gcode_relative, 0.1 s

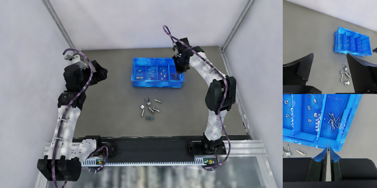R 435 -180 145, 41 8 -91, 20 -98 0, 5. L 332 267 300, 92 -14 -37, 2 -92 39, 84. Camera -149 21 952, 47 3 -88, -1 -100 -4

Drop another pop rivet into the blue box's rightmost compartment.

T1 G91 G1 X5.1 Y-1.7 Z-16.4 A0.0 B0.0 C-0.2 S0.0
T2 G91 G1 X0.0 Y0.0 Z0.0 A0.0 B0.0 C0.0 S84.4
